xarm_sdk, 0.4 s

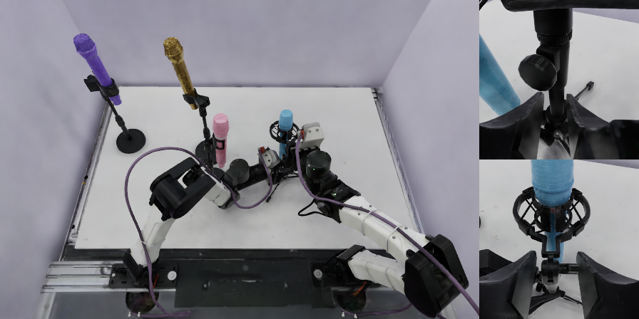R 339 -154 196, 96 20 -22, 21 -98 1, 44. L 331 -146 92, 40 -92 4, -92 -40 2, 26. Camera -162 14 960, 51 0 -86, 0 -100 0
right.set_servo_cartesian([339.0, -153.8, 196.5, 178.1, -77.4, 13.7])
right.set_gripper_position(408)
left.set_servo_cartesian([331.2, -145.6, 92.2, 26.7, -87.3, 86.8])
left.set_gripper_position(242)

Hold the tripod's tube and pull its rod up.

right.set_servo_cartesian([341.4, -154.3, 211.7, 182.9, -79.5, 8.8])
right.set_gripper_position(0)
left.set_servo_cartesian([326.7, -143.4, 69.1, 127.9, -87.2, -14.7])
left.set_gripper_position(0)
